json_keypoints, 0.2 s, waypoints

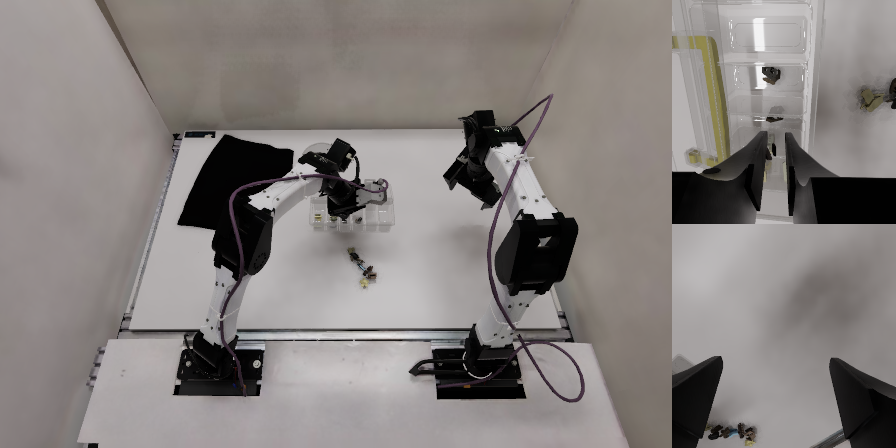R 388 -316 166, 29 -29 -91, -70 -71 1, 86. L 399 -1 72, 11 -48 -87, -99 1 -13, 16. Camera -183 23 954, 52 1 -85, 0 -100 -1
{"right": {"points": [353.1, -281.0, 275.1, 424.8, -278.2, 165.3, 350.7, -353.8, 166.1]}, "left": {"points": [386.3, 56.2, 176.2, 381.4, -0.8, 69.2, 416.8, -1.4, 73.8]}}

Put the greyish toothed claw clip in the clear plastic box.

{"right": {"points": [352.9, -280.9, 275.3, 424.5, -278.1, 165.5, 350.6, -353.7, 166.3]}, "left": {"points": [387.8, 55.6, 161.3, 383.9, -3.0, 55.7, 412.8, -3.6, 59.0]}}
